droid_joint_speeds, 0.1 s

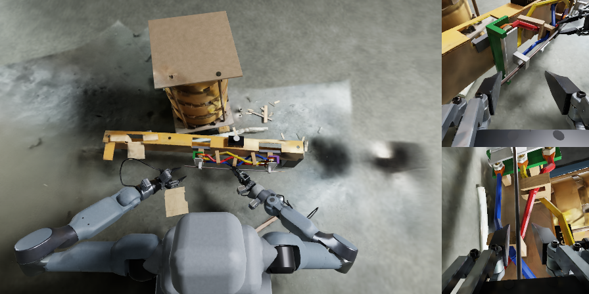R joints -69 33 -15 103 -45 4 21, 407 -114 284, 74 64 -20, 27 0 96, 30. L joints 38 -1 40 -120 -55 -10 10, 371 162 365, 51 -71 -48, -81 -59 0, 54. Camera 57 -22 1546, 36 -2 -93, -2 -100 1

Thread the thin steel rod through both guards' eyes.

[0.00, 0.01, 0.00, -0.01, -0.01, 0.01, 0.01, 0.71, 0.00, 0.00, 0.00, 0.00, 0.00, 0.00, 0.00, 0.46]
